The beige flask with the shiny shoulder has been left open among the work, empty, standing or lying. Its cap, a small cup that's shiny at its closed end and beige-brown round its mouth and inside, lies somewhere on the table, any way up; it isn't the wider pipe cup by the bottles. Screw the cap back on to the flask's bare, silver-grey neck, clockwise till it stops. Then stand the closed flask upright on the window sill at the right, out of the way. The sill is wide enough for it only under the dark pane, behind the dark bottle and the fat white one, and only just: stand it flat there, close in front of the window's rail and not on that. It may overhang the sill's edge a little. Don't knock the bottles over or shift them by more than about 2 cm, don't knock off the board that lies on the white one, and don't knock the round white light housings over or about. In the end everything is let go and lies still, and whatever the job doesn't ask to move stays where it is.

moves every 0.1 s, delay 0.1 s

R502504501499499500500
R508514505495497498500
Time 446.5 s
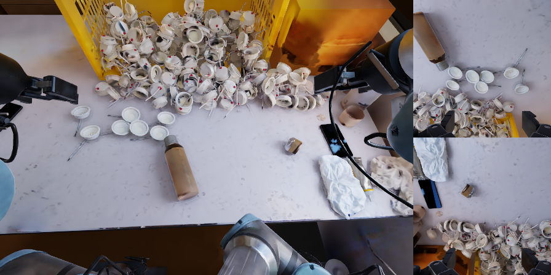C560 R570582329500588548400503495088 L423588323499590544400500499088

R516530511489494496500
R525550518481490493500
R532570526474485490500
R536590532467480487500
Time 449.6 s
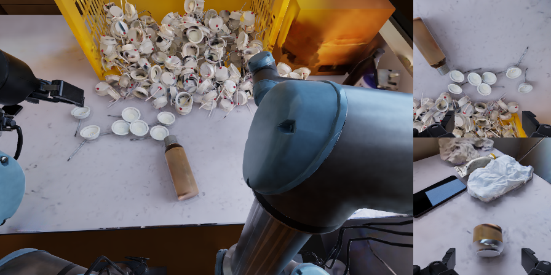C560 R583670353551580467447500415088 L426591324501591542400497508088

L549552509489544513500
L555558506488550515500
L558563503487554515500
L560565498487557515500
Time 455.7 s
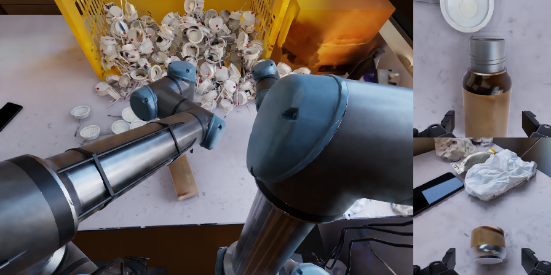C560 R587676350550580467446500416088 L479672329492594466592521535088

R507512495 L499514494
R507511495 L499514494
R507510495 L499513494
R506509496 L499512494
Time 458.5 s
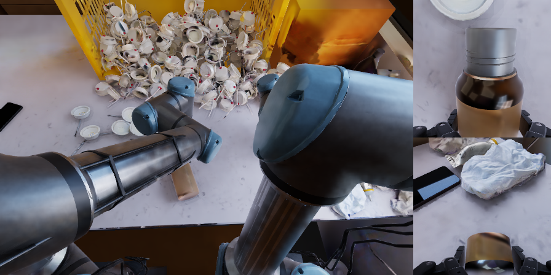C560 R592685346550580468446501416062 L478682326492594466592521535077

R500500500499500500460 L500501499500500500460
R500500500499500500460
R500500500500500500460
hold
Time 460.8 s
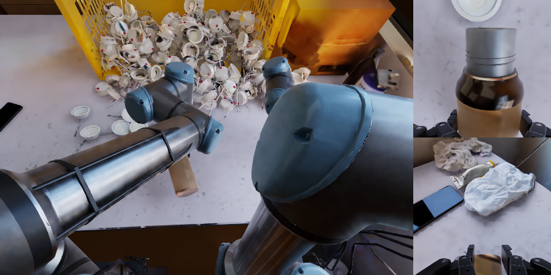C560 R592669346550580467445500416033 L478668325492593465591521534077

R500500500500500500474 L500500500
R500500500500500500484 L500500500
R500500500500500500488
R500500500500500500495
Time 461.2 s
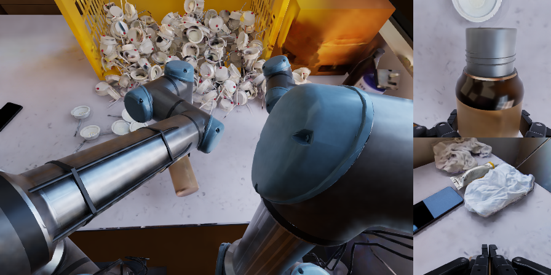C560 R592668346550580467445500416003 L478667325492593465592521534077

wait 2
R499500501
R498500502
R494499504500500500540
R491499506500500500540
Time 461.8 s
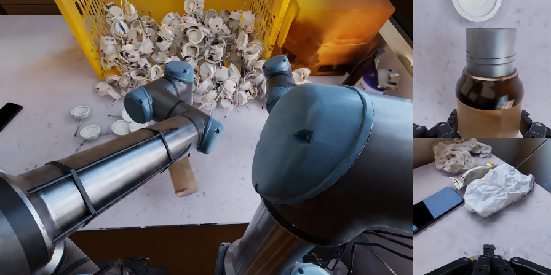C560 R592668346550580467445500416000 L478668325492593465592521535077

R491499506500500500540
R491499506500500500540
R491499506500500500540
R490499507500500500540
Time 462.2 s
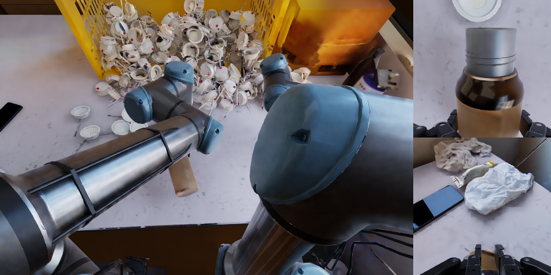C560 R590668347550580467445500417029 L478668325492594466592521535077

R491499506500500500540
R491499506500500500540
R492499506500500500540
R492499505500500500534
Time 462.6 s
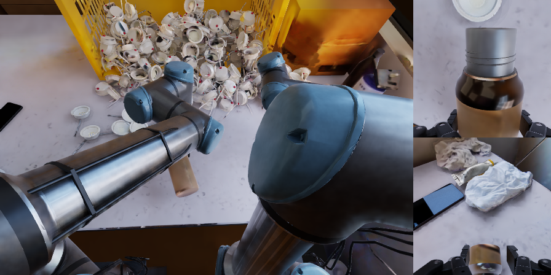C560 R588667349550580467445500417061 L478668325492593465592521535077

R493500505500499500520
R493500505500499500510
R494500504500499500506
R495500503
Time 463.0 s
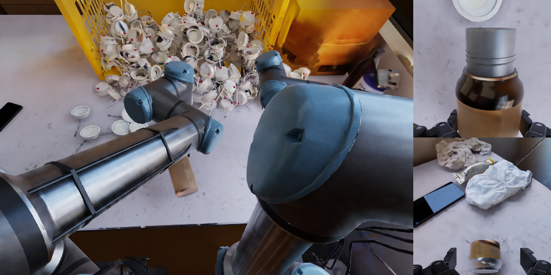C560 R587667350550580467445500416087 L478668325492593465592521534077

R495500503
R495500503
R495500503
R496500503
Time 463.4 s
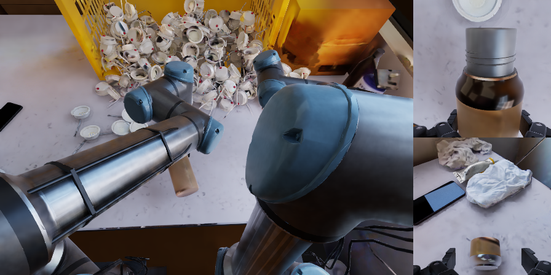C560 R586667351550580467445500416088 L478668325492593465592521535077

R496500503
R496500503
R496500502
R496500502
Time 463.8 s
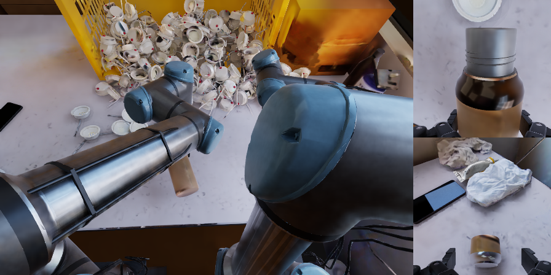C560 R585667351550580467445500416088 L478668325492593465592521535077

R496500502
R496500502
R496500502
R496500502
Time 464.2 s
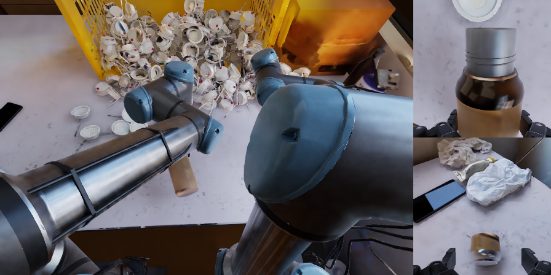C560 R584667352550580467445500416088 L478668325492593465592521535077

R497500502
R498500502
hold
hold
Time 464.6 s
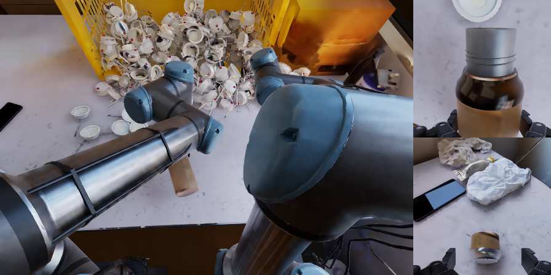C560 R584667352550580467445500416088 L478668325492593466592521535077

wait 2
R499501500501500502500
R499501501502500504500
R500504501505500508500
R501507501507501511500
R503512499507501511500
R506516498506501509500
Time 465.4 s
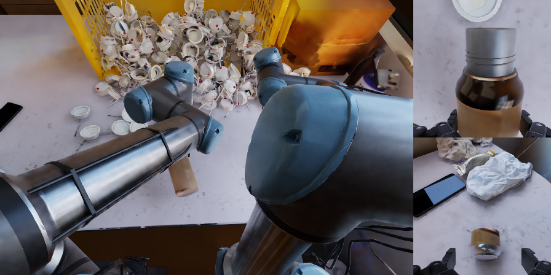C560 R583668353546584470445500416088 L478668325492594466592521535077

R507519496505500507500
R509520495504500506500
R509520495503500505500
R509519495502500503500
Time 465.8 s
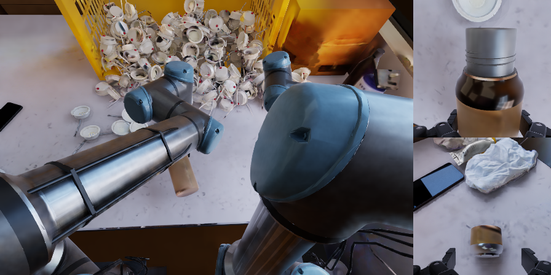C560 R584672352539588474445499416088 L478668325492594466592521535077

R508518495
R508517495
R507516495
R507515495
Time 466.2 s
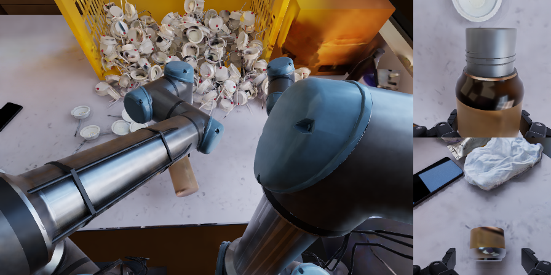C560 R586676351538589475445500416088 L478668325492594466592521535077

R506513495
R506512495
R506511496
R505510496
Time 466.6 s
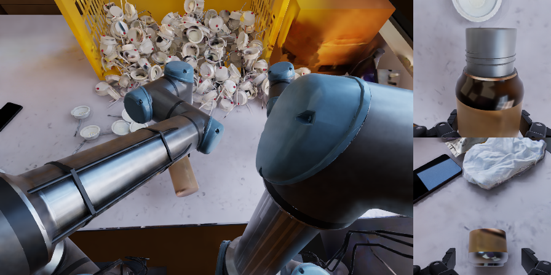C560 R587680350537589475445500416088 L478668325492594466592521535077

R505509497
R505508497
R504507497
R504506497
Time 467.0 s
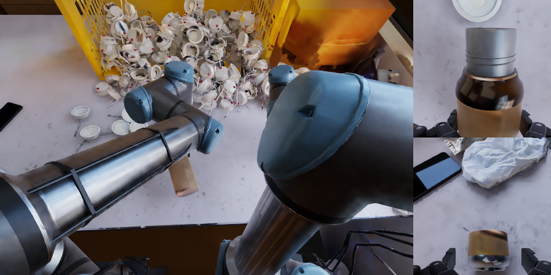C560 R588682350537589475445500416088 L478668325492594466592521535077

R503505497
R503505497
R503504498
R503504498
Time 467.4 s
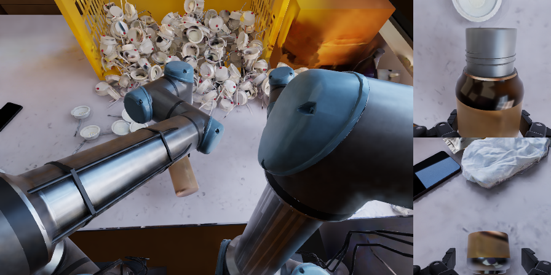C560 R589683350537589475445500416088 L478668325492594466592521535077

R503504498
R503504498
R503504498
R503504497
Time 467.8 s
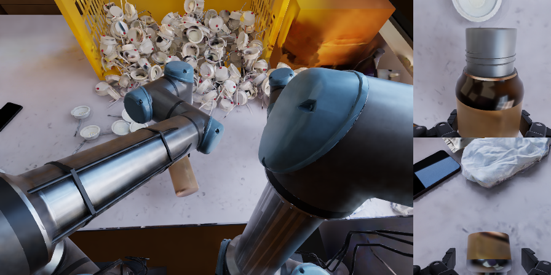C560 R589684349537589475445500416088 L478668325492594466592521535077

R503504497
R503504497
R503504498
R503504498
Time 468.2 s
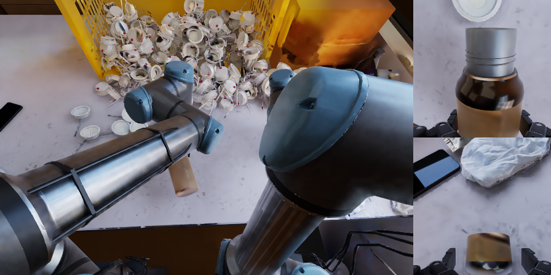C560 R590685349537589475445500416088 L478668325492594466592521535077

R503503498
R502502498500500500460
R502501498500500500460
R502501499500500500460
